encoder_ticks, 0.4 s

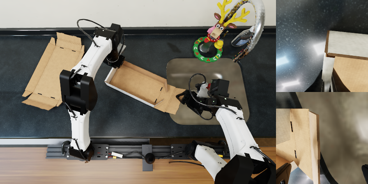R joints -13 75 37 -41 -32 15, 240 -216 63, 28 47 -83, -35 -76 -55, 87. L joints -16 135 117 -73 -2 10, 436 130 50, -1 4 -100, -45 -89 -3, 9. Camera 90 1 780, 26 1 -96, 0 -100 -1
1897,2898,2474,1578,1682,2223,87,1867,3579,3380,1212,2020,2165,9

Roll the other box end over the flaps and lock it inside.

1958,2968,2411,1727,1673,2299,88,1867,3582,3381,1209,2017,2158,0
